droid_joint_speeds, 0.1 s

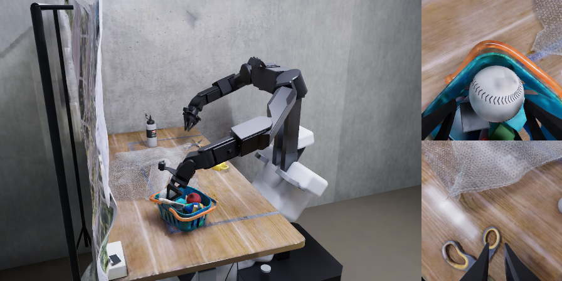R joints 9 68 11 -101 -55 25 35, 346 -372 117, 49 38 -78, 65 -76 3, 18. L joints 63 -36 -63 32 61 -33 -44, 637 378 109, 44 -23 -87, -46 -89 0, 85. Camera 947 1686 824, -32 -88 -34, -94 34 0

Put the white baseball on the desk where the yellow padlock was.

[0.00, 0.00, 0.00, 0.00, 0.00, 0.00, 0.00, 0.82, 0.03, 0.12, -0.04, -0.25, -0.06, -0.10, 0.11, 0.14]
